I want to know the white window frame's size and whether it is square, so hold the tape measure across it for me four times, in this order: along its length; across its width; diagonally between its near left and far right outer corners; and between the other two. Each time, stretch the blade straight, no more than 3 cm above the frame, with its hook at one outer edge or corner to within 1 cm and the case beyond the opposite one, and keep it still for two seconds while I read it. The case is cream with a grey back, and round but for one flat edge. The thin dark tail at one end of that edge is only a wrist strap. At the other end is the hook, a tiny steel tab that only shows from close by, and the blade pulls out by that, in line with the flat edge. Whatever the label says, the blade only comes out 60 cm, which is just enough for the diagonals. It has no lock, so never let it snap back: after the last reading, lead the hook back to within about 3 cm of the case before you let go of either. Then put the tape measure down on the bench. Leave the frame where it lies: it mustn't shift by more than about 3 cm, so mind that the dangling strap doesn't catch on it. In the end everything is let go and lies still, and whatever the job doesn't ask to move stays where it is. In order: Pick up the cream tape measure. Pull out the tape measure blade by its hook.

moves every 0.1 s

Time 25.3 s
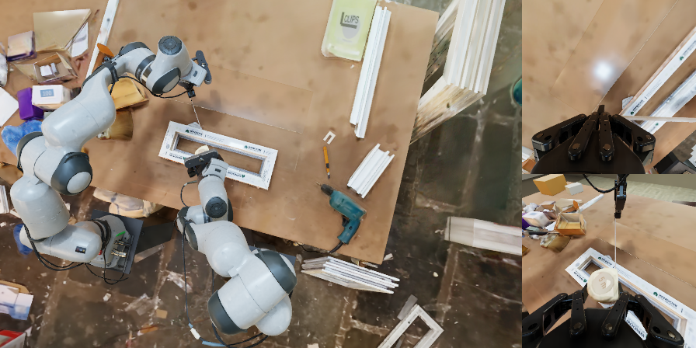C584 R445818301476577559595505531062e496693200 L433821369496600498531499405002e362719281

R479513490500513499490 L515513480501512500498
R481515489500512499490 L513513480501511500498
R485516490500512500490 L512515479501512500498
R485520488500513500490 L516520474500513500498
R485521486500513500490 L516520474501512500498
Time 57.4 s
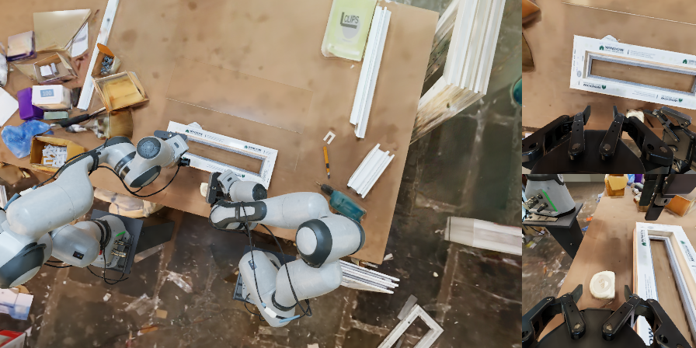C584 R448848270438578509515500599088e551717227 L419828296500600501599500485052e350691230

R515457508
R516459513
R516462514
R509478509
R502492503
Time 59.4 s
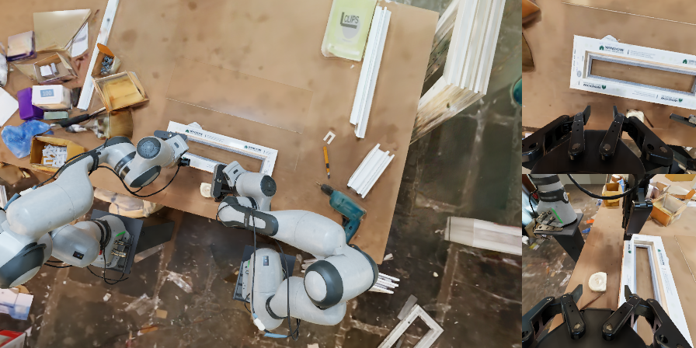C584 R454832275438578509515501599088e555708206 L419828296500600501599500485052e350691230

done
